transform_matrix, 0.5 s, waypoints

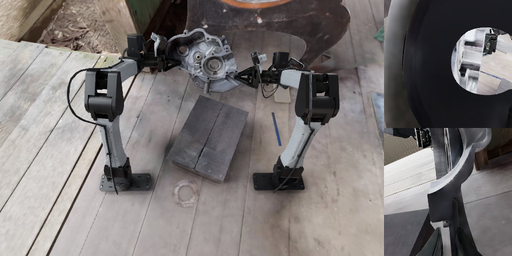R 424 -162 168, 15 98 -13, 91 -19 -36, 15. L 478 101 213, 16 -98 -14, -93 -19 30, 35. Camera -198 40 850, 47 0 -88, 0 -100 0
right matrix: 0.378 0.914 0.148 0.424 0.065 -0.186 0.980 -0.162 0.924 -0.361 -0.130 0.168; gripper: 0.015
left matrix: 0.325 -0.933 0.156 0.478 -0.087 -0.194 -0.977 0.101 0.942 0.304 -0.145 0.213; gripper: 0.035

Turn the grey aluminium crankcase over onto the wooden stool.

right matrix: -0.448 0.875 0.185 0.404 0.152 -0.129 0.980 -0.178 0.881 0.467 -0.075 0.178; gripper: 0.008
left matrix: -0.548 -0.836 0.003 0.414 -0.029 0.016 -0.999 0.090 0.836 -0.548 -0.033 0.221; gripper: 0.030
